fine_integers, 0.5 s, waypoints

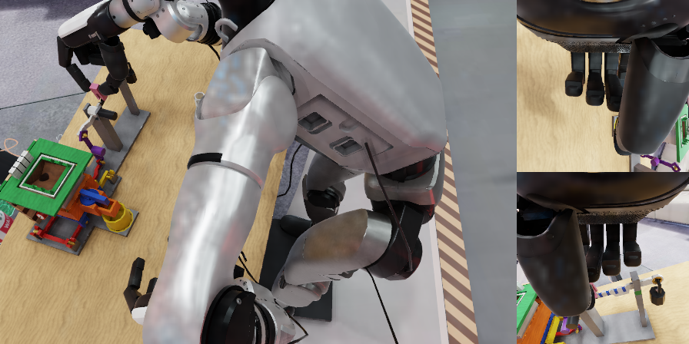R 326 -64 341, 3 43 -90, 99 -10 -2, 14, tips 5 98 210, -9 157 198, -14 79 131, -32 79 122, -51 87 115. L 139 200 279, 56 -83 -7, -71 -52 48, 60, tips -52 -76 189, -71 -190 183, -50 -79 119, -66 -78 108, -83 -83 96. Camera -54 359 879, 8 -48 -87, -99 -17 0
32649,-6417,34127,-20749,-18682,-4548,1373,523,9820,21026,-933,15678,19829,-1433,7867,13107,-3172,7938,12183,-5145,8710,11522,13881,19967,27850,17510,-4243,12422,6029,-5210,-7606,18917,-7102,-19026,18333,-4974,-7923,11916,-6557,-7847,10801,-8327,-8327,9578

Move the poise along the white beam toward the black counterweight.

32624,-9036,35164,-20657,-18531,-5198,0,526,9806,21022,-932,15664,19826,-1430,7864,13095,-3169,7937,12173,-5145,8710,11519,13889,19938,27865,17503,-4249,12421,6207,-5221,-7640,18932,-7102,-19003,18338,-4967,-7920,11903,-6555,-7846,10798,-8326,-8327,9576
